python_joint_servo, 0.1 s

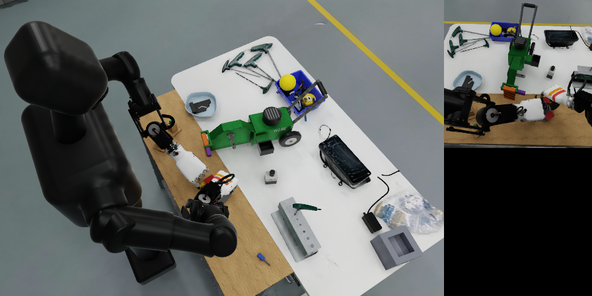R joints 62 -24 -25 94 -86 -26 -32, 335 -86 56, -19 47 -86, 92 38 1, 23, tips -40 128 184, -44 174 203, -47 126 145, -65 132 133, -87 137 128. L joints -56 12 17 -89 136 2 18, 272 -33 61, -3 -16 -99, 20 -97 15, 19, tips 36 111 196, 39 166 208, 41 119 149, 61 124 139, 84 127 136. Camera 92 -569 1270, 24 44 -86, 87 -49 0
right.servo_j([1.088, -0.423, -0.438, 1.638, -1.496, -0.451, -0.556])
right.gripper.move(0.023)
right.move_thumb(-0.040, 0.128, 0.184)
right.move_index(-0.044, 0.174, 0.203)
right.move_middle(-0.047, 0.126, 0.145)
right.move_ring(-0.065, 0.132, 0.133)
right.move_little(-0.087, 0.137, 0.128)
left.servo_j([-0.984, 0.213, 0.302, -1.545, 2.375, 0.029, 0.312])
left.gripper.move(0.019)
left.move_thumb(0.036, 0.111, 0.196)
left.move_index(0.039, 0.166, 0.208)
left.move_middle(0.041, 0.119, 0.149)
left.move_ring(0.061, 0.124, 0.139)
left.move_little(0.084, 0.127, 0.136)

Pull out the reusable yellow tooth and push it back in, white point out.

right.gripper.move(0.000)
left.servo_j([-1.015, 0.175, 0.368, -1.506, 2.370, 0.075, 0.341])
left.gripper.move(0.025)
left.move_thumb(0.036, 0.112, 0.196)
left.move_index(0.039, 0.165, 0.208)
